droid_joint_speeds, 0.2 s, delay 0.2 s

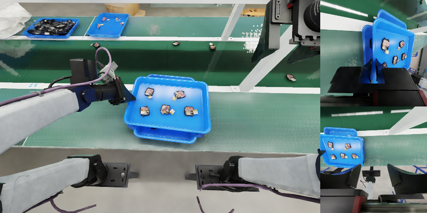R joints -12 84 111 -88 -6 -9, 269 -275 314, 48 0 -88, -3 -100 -2, 87. L joints 2 73 34 -9 33 -18, 289 136 84, 57 -53 -63, -9 -80 59, 9. Camera -2 4 525, 49 2 -87, 3 -100 -1

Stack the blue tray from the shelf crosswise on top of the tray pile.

[0.00, 0.00, 0.00, 0.00, 0.00, 0.00, 0.00, 0.05, -0.08, 0.00, -0.11, 0.05, 0.05, 0.68]
